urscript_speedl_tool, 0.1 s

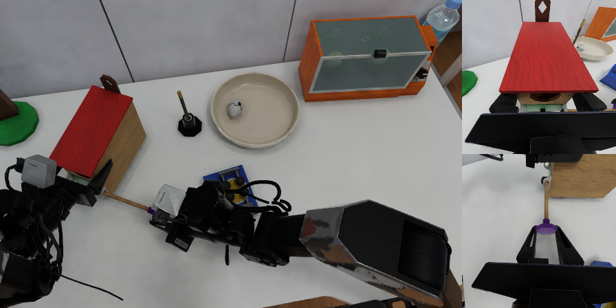R -139 623 185, -83 48 29, 33 0 94, 36. L -278 577 281, 33 19 92, 94 -1 -34, 84. Camera 673, 0 89 45, 100 0 0

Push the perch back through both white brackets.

speedl(in_tool([0.010, 0.001, 0.010, 0.00, 0.00, 0.00]), a=5) # right
rq_move(177) # right
speedl(in_tool([0.000, 0.000, 0.000, 0.00, 0.00, 0.00]), a=5) # left
rq_move(123) # left
